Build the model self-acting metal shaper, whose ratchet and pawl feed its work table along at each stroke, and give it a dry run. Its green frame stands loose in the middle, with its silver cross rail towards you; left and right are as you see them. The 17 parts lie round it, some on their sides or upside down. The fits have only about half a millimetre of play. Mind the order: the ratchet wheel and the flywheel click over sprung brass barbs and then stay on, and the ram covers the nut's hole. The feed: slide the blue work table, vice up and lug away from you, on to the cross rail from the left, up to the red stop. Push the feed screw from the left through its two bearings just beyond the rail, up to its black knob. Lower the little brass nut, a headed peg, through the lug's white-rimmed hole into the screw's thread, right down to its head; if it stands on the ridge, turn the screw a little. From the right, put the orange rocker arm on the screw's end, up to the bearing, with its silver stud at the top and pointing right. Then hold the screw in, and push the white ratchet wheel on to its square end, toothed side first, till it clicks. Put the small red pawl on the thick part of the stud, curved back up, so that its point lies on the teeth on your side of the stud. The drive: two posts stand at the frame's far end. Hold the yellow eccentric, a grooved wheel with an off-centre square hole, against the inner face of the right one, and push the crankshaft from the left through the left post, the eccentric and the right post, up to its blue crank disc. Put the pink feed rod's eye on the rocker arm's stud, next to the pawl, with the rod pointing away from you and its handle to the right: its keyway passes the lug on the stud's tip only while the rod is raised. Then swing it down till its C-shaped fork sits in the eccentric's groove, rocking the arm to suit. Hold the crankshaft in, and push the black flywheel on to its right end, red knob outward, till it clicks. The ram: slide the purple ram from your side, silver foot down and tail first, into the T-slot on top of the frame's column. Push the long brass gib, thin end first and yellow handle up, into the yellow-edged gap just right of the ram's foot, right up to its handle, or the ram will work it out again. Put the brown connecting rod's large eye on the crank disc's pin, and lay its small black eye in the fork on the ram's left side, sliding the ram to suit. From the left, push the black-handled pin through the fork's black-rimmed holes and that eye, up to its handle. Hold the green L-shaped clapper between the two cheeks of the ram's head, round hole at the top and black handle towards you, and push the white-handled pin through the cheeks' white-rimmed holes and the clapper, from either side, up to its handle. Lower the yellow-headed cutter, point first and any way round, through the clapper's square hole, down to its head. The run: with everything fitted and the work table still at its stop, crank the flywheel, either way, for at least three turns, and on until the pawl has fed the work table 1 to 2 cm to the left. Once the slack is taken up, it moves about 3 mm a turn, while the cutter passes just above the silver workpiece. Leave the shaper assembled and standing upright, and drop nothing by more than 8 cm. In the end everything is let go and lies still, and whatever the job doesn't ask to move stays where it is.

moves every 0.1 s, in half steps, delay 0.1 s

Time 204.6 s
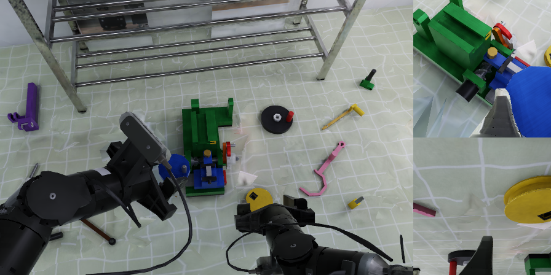C562 R530658293493578563401499489078 L488624297555568548566499425052

R498502502 L499486504
L499490504
L499494504
L499494504
L500496502
L500496502
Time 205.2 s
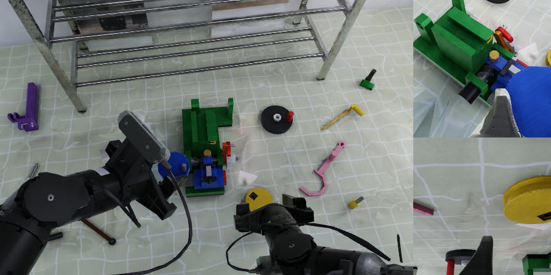C562 R530658293493577563401500488078 L488622297555567549566500425052

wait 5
R499516508500502500500
R498528512
R498534516500504500500
R498530514
R501518510
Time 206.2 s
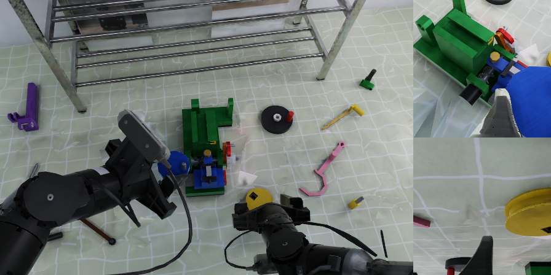C562 R530662295494577563401501489078 L488622297555567549566501425052

R499514510
R501514510
R501516510
R501516508
R501510506
